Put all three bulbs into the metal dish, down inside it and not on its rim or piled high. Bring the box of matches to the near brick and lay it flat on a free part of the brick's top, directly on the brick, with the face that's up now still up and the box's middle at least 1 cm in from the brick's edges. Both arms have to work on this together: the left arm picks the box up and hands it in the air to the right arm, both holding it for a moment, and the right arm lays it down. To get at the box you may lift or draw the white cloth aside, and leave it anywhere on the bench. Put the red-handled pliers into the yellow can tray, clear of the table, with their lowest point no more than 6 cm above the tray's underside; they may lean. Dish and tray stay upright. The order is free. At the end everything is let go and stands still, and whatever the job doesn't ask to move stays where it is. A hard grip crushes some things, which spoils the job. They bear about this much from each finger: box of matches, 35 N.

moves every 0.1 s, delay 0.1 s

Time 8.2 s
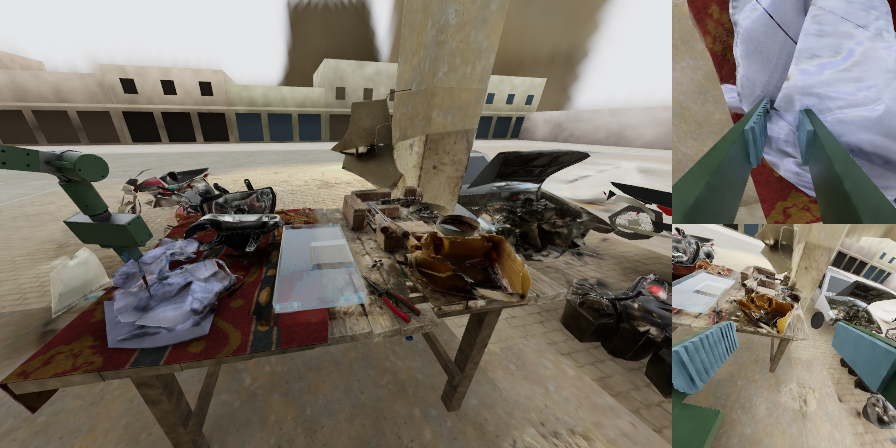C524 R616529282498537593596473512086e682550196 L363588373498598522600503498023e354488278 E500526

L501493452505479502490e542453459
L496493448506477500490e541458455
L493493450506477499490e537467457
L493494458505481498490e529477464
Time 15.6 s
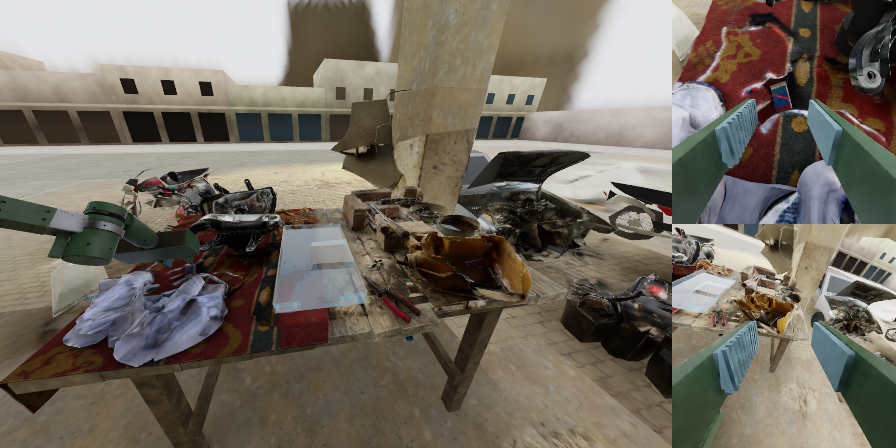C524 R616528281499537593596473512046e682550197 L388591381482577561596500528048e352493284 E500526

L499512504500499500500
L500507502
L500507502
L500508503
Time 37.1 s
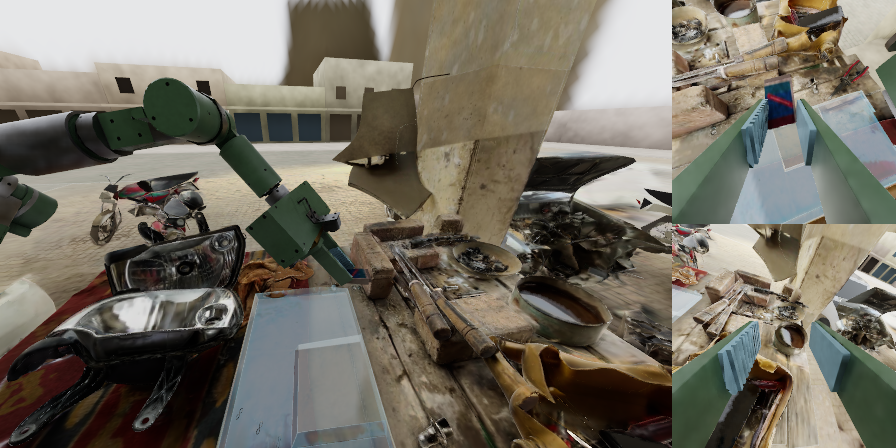C525 R610530287495546589592468522044e681541205 L504557324563577489484499401026e377516318 E500526

R473497511489490492500e485454497
R467497514488488492500e483449503
R462499518487487492500e479443511
R457501522486486492500e476439520
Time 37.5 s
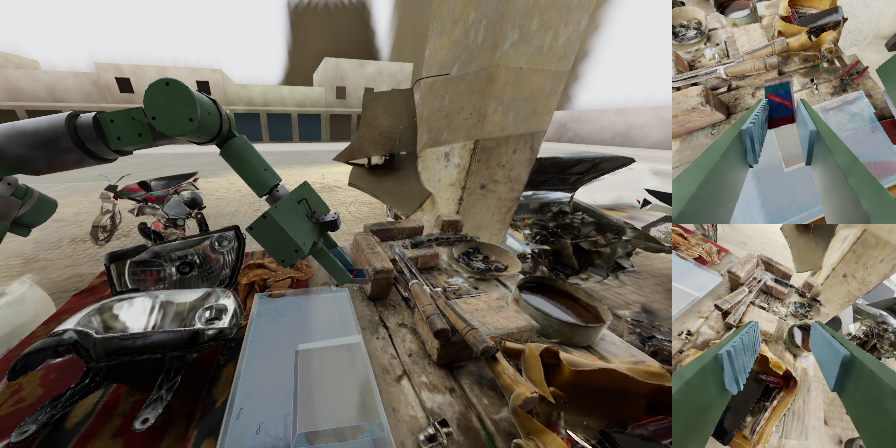C525 R597529292486561578582463543044e674521207 L504557324563577489484499401026e377516318 E500526

R452504525486484492500e473439530
R448508527486483493500e470441540
R444512529486482495500e468446550
R440517529486481496500e467452558
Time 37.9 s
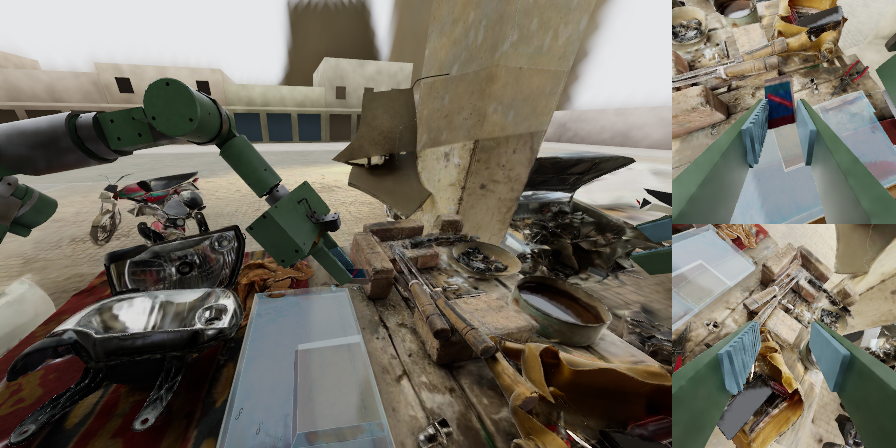C525 R575531303476576560564466569044e662498222 L504557324563577489484499401026e377516318 E500526

R439522528486481498500e465460564
R439525526486482499500e465469567
R440528522487483501500e465478569
R441529518488484502500e467487567
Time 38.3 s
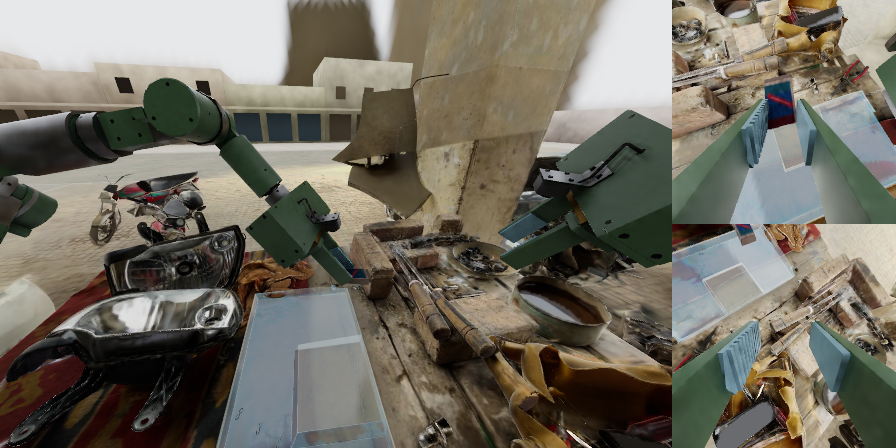C525 R549540314463586536542481589044e649484248 L504557324563577489484499401026e377516318 E500526

R445529515489485503500e469494563
R450528511491487504500e472500556
R458525507492490504500e476504548
R466520504493492503500e480506539
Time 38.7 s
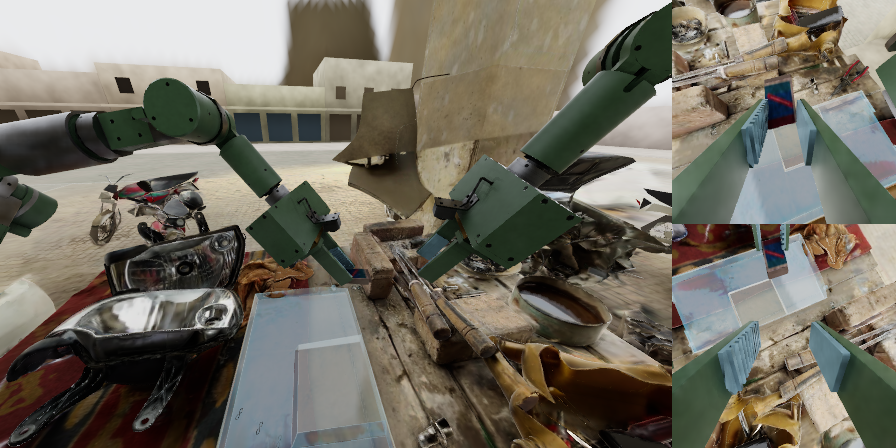C525 R529551319454587516524495597044e637482270 L504557324563577489484499401026e377516318 E500526

R475515503495494502500e485506529
R485509501497496502500e491504516
R494503500e497501506
hold
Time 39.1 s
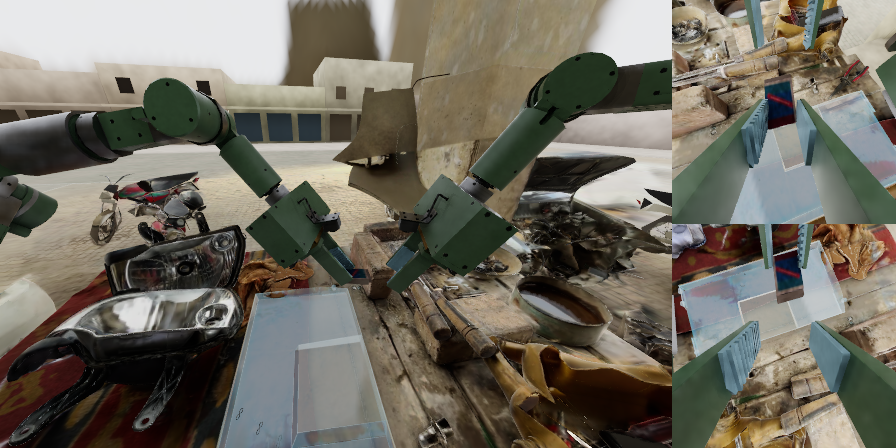C525 R522555320451587509518500598044e632484280 L504557324563577489484499401026e377516318 E500526

hold
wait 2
R489503504501498500500e490500509
R468509509501494500500e473504528
R463511509500493500500e469506533
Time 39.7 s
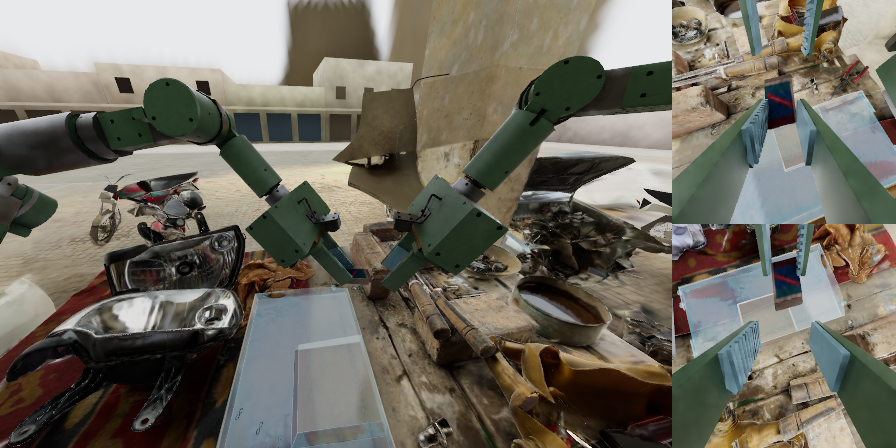C525 R516556322450586508515499599044e629484283 L504557324563577489483499401026e377516318 E500526

R481508504499497500500e483504518
R496503501
hold
hold
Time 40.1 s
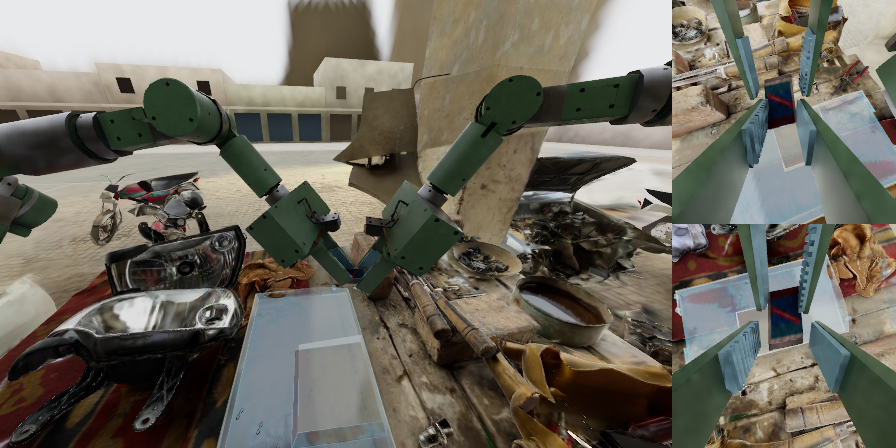C525 R511558323450586506511500599044e623485289 L504557324563577489484499401026e377516318 E500526

hold
R500500500500500500494
R500500500500500500494
R500500500500500500488
R500500500500500500488
R500500500500500500488
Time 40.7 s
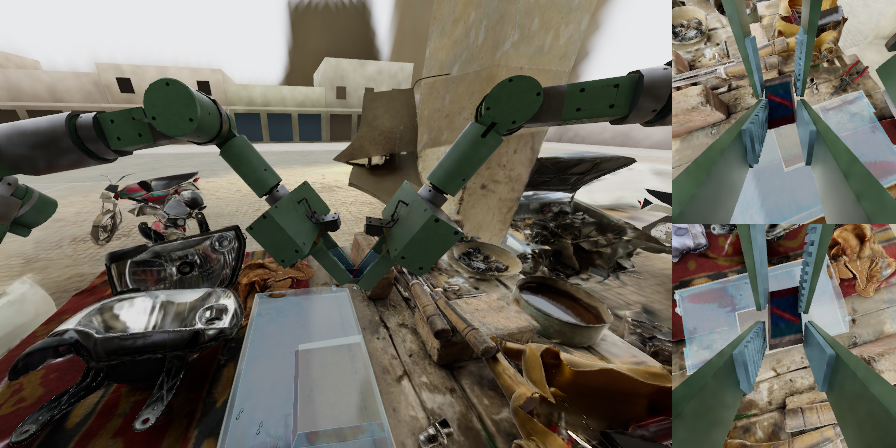C525 R511558323450586506511500599029e623485289 L504557324563577489484499401026e377516318 E500526

R500500500500500500488
R500500500500500500488
R500500500500500500488
R500500500500500500494
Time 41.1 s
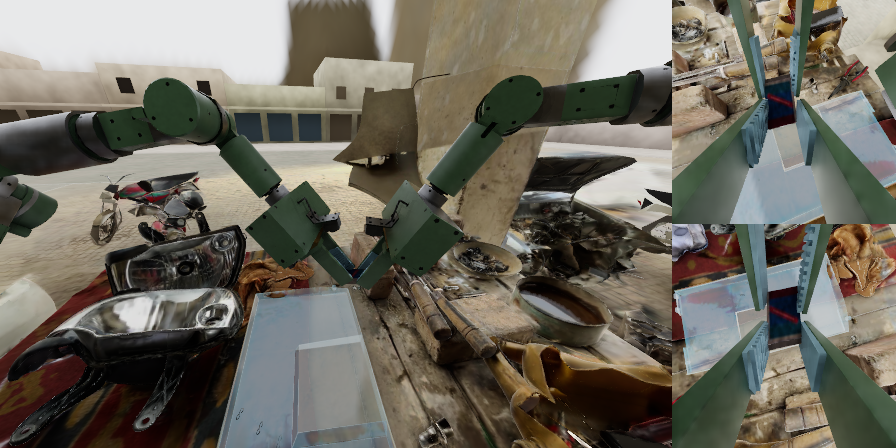C525 R511558323450587506511500599026e623485289 L504557324563577489484499401026e377516318 E500526

R500500500500500500494
R500500500500500500494
R500500500500500500504
hold
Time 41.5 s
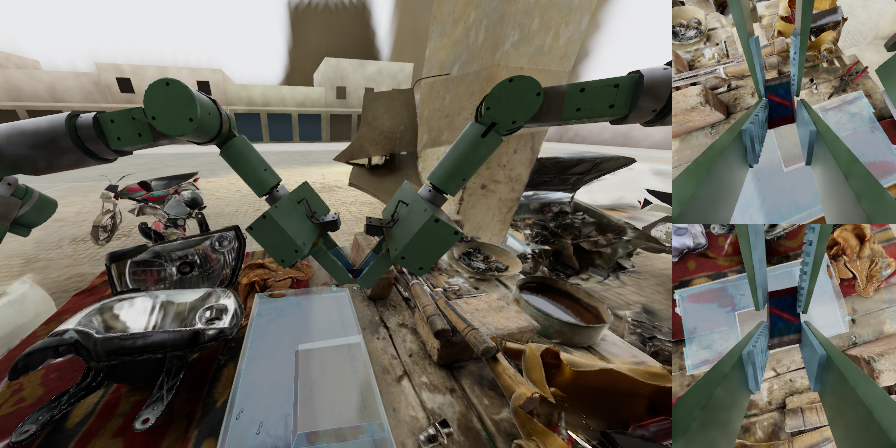C525 R511558323450587506511500599026e623485289 L504557324563577489484499401026e377516318 E500526

hold
L500500500500500500523
L500500500500500500523
L500500500500500500510
hold
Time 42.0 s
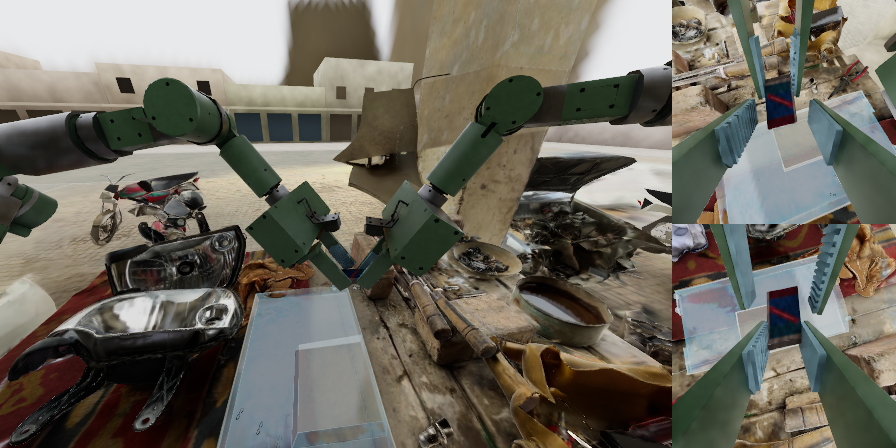C525 R511558323450587506511500599026e623485289 L504557324563577489484499401048e376516318 E500526

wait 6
L485493504e488501496
L452479511e463505488
L427469514e446510481
L439475509e455510482
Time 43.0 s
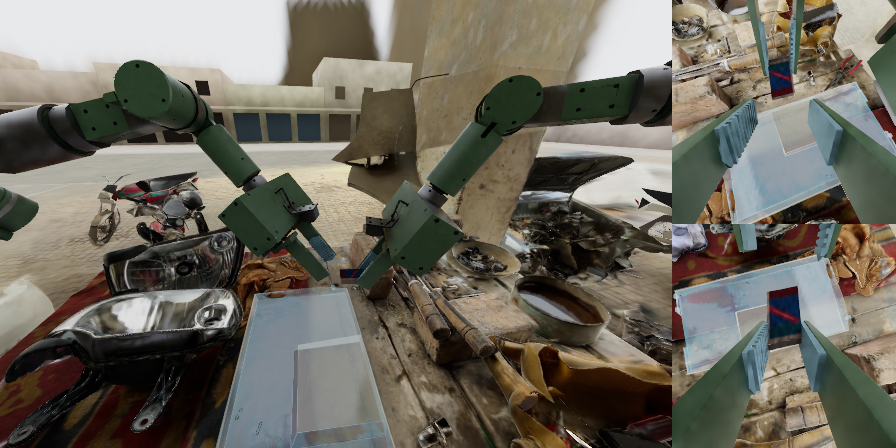C525 R511558323450587506511500599026e623485289 L487550327563577488483499402048e368517315 E500526

L473489503e480504491
L494498500
hold
hold
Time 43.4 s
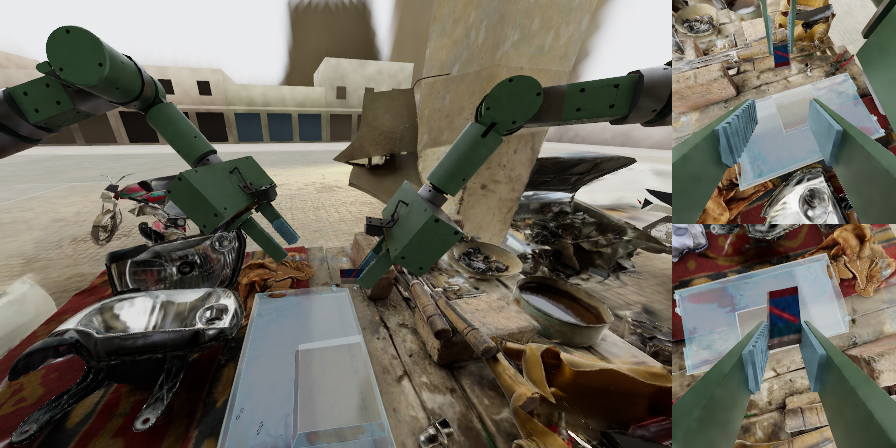C525 R511558323450587506511500599026e626485288 L479547328563577489484499401048e359519312 E500526

hold
R510500505501501499500e506500497
R535503517502506499500e524503488
R567507530503512499500e546507475
R593513533503515498500e562514464
R607519527502517499500e570523455
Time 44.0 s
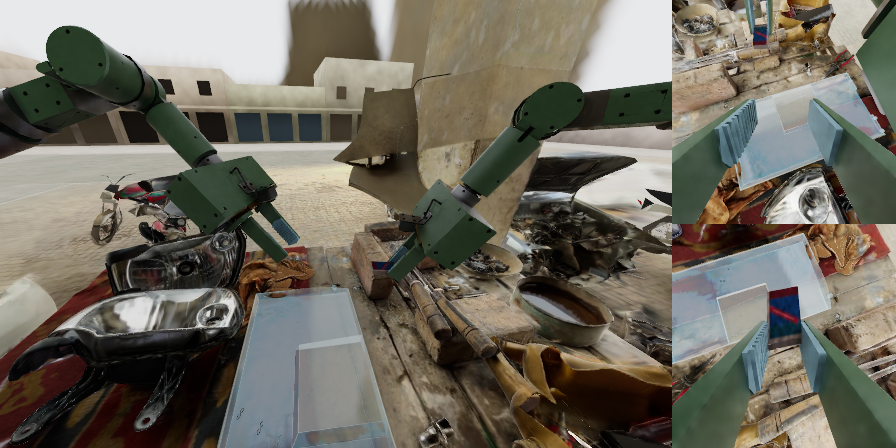C525 R536561334454587516526496596026e640490279 L479547328563577488484499401048e359519312 E500526

R609527515501517501500e571532449
R599534501499516502500e564538449
R580536491497513502500e552539455
R556531488497509503500e538535465
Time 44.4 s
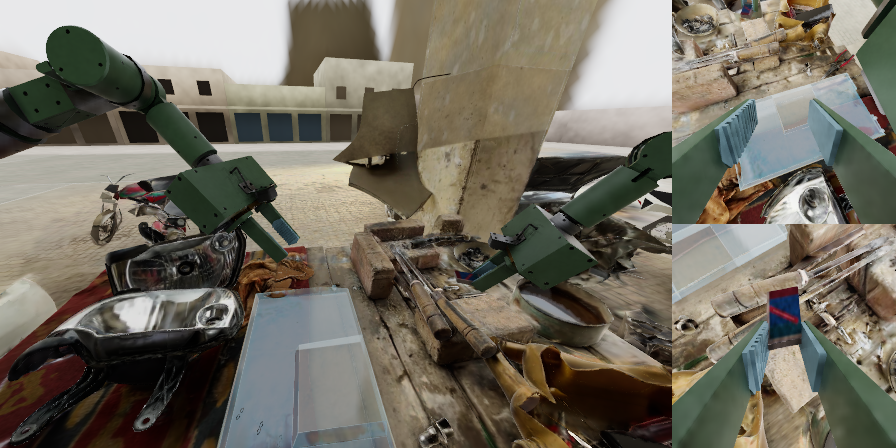C525 R577575336458587525547498588026e664501261 L479547328563577488483499401048e359519312 E500526

R531520491498505503500e522523478
R511507496e508509491
hold
hold
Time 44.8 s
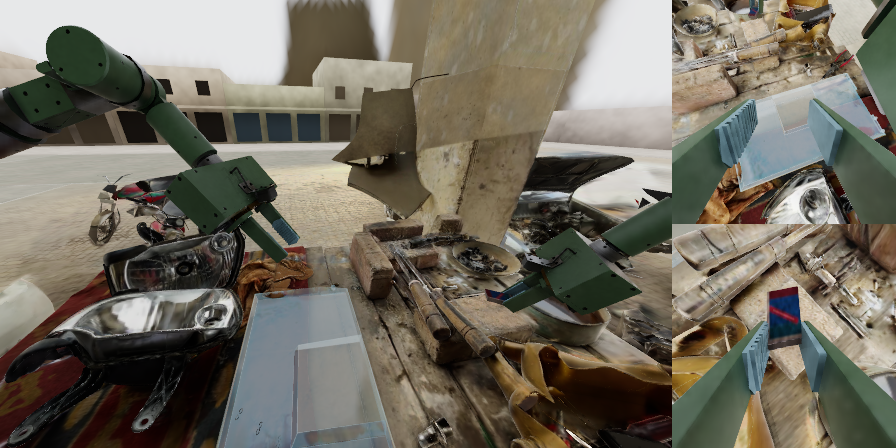C525 R585581333457587525551501586026e672509254 L479547328563577489484499401048e359519312 E500526

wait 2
R500504501
R500507502
R500507501
R500507501
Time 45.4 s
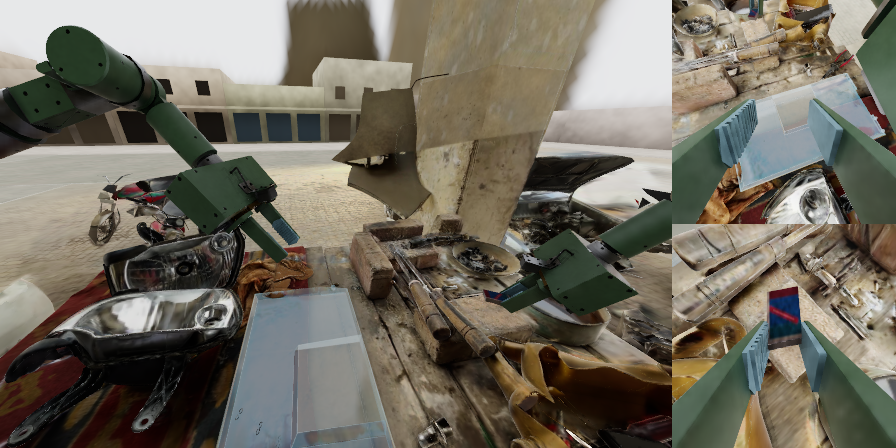C525 R585582334456586525551500586026e672509255 L479547328563577489484499401048e359519312 E500526

R500506501
R500505501
R500505501
R500505501
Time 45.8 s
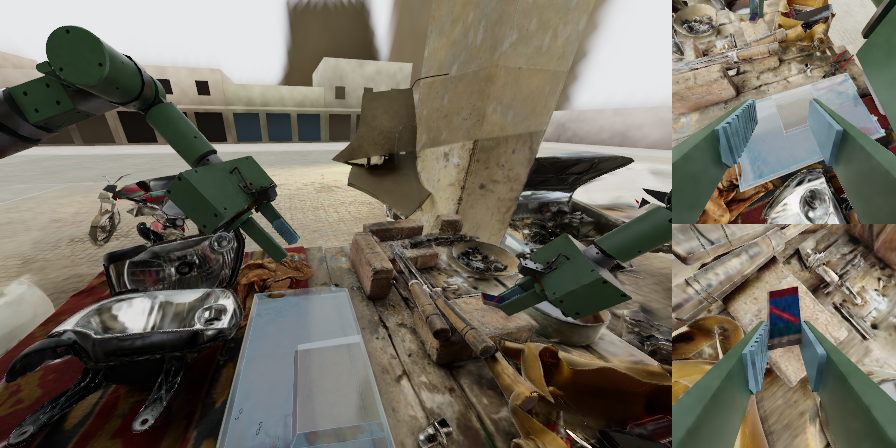C525 R585584334456586525551500586026e672509256 L479547328563577489484499401048e359519312 E500526

R500504501
R500504501
R500504501
R500504500
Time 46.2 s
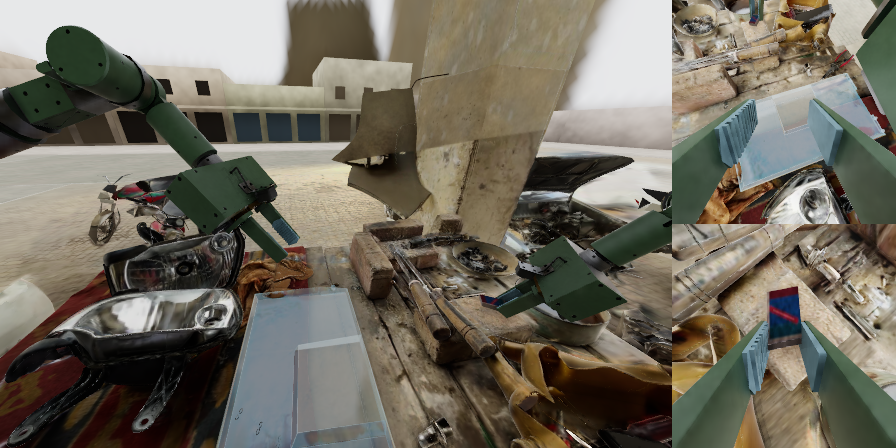C525 R585586335456586525551500586026e672510256 L479547328563577489484499401048e359519312 E500526

R500503500
R500503501
R500504501
R500504500
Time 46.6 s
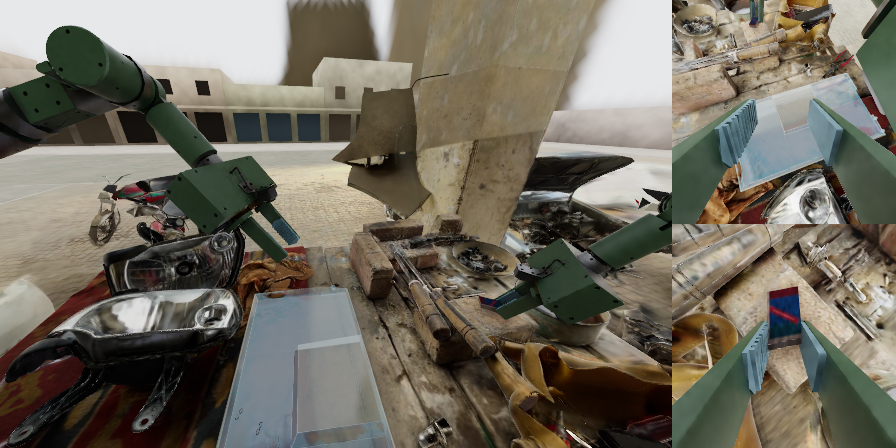C525 R585587335456586525551500586026e672510257 L479547328563577489484499401048e359519312 E500526

R500504500
R500504501
R500502501
hold
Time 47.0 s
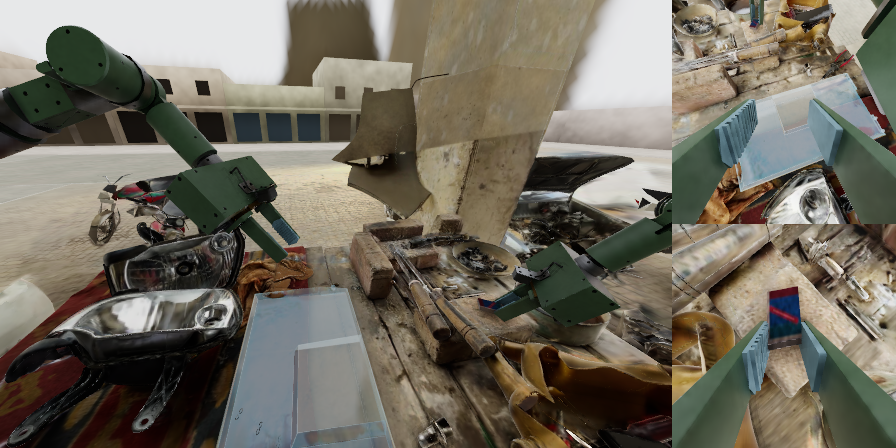C525 R585589335456586525551500586026e672510257 L479547328563577489484499401048e359519312 E500526

hold
hold
R500500500500500499532
R500500500500500499532
R500500500500500500518
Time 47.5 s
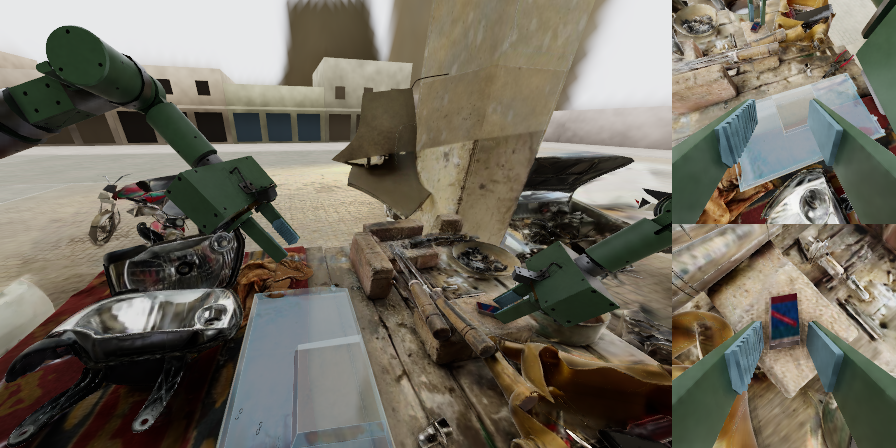C525 R585589335457587525551500586057e672510258 L479547328563577489484499401048e359519312 E500526

hold
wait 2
R500494500
R500488500
R500486500
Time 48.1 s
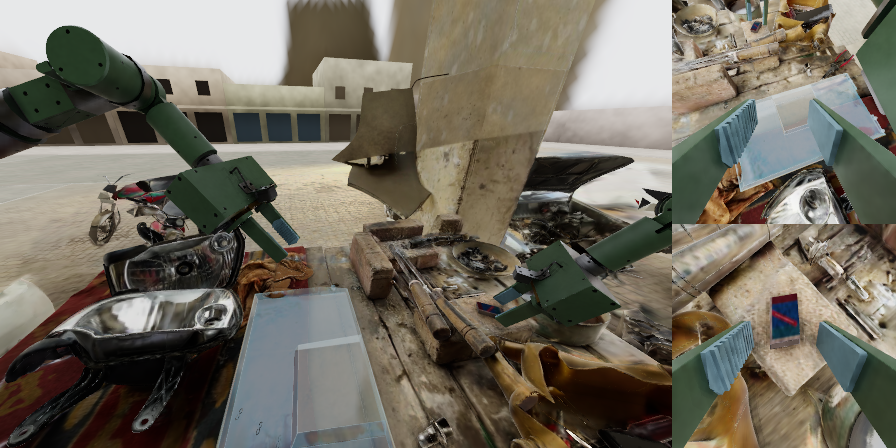C525 R585587335457587525551500586057e672509257 L479547328563577489484499401048e359519312 E500526

R499486500
R500485500
R500485500
R500486500
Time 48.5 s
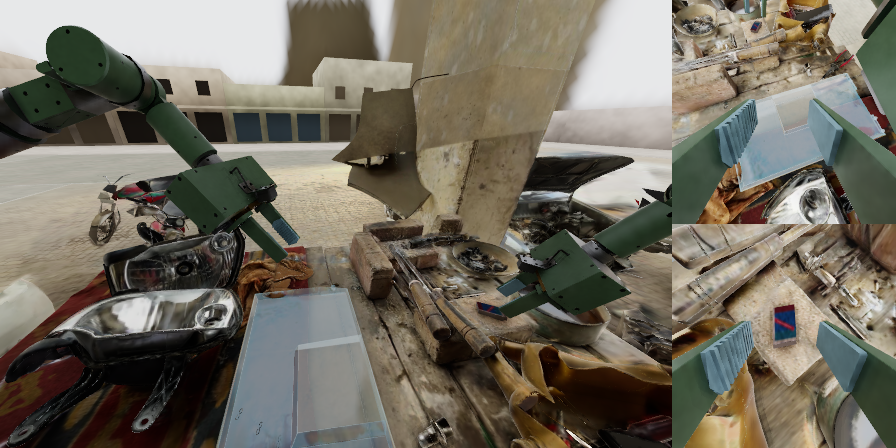C525 R585581335457587525551500586057e671508256 L479547328563577489484499401048e359519312 E500526

R500489500
R500495500
hold
hold
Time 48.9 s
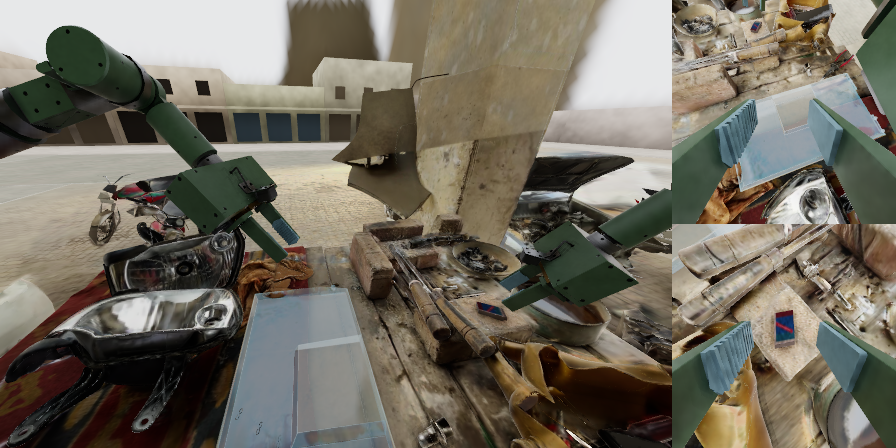C525 R585578335457587525551500586057e671507256 L479547328563577489484499401048e359519312 E500526

hold
R502500505500498498500e497497505
R508503519501494491500e487489521
R512507536500488484500e474483541
R510511548499482479500e461481560
